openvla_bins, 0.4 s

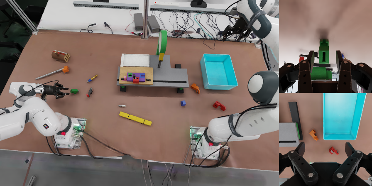R 589 -335 904, -1 48 88, 100 4 -1, 87. L -597 -15 1157, 67 5 74, -36 -85 38, 43. Camera 1113, 1 -41 -91

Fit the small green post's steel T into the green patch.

128 128 128 128 128 128 255 135 128 136 128 128 128 123
